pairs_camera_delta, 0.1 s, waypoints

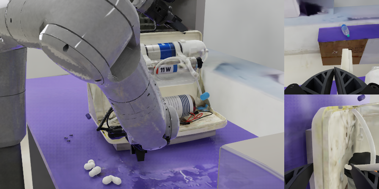R -17 108 999, -17 19 97, -9 -98 17, 49. L 145 -211 1223, 77 47 43, 32 30 -90, 11. Camera 468, 1 -95 -31

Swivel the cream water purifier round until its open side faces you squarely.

R: position x=-5 y=+0 z=+0 rotation rx=-0.3 ry=+0.4 rz=+0.4 grip=-4 | L: position x=+2 y=+5 z=-1 rotation rx=-0.4 ry=+0.1 rz=+0.3 grip=-11
